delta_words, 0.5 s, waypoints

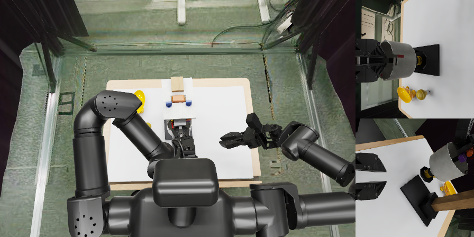R 214 1180 311, -74 67 5, 37 34 86, 20. L 17 1054 329, -6 71 70, -100 0 -8, 12. Camera 1334, 1 94 34, 100 -1 0

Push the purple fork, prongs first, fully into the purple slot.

R left 1 tipaway 0 open 1 L left 2 away 12 tipaway 0 close 12
